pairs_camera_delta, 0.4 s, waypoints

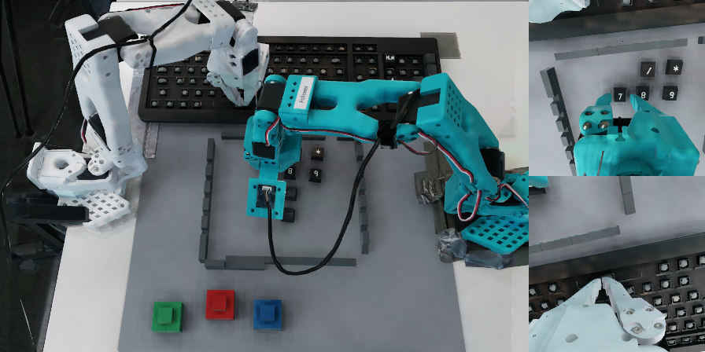R -45 -111 666, 1 42 91, -97 -20 11, 0. L 2 -14 622, 2 40 92, 99 11 -7, 21. Camera 582, -1 -42 -91

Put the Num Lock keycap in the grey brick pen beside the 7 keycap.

R: rotation rx=+0.0 ry=+0.0 rz=+0.1 | L: position x=+15 y=-28 z=-22 rotation rx=+0.2 ry=-0.8 rz=-0.4 grip=+5
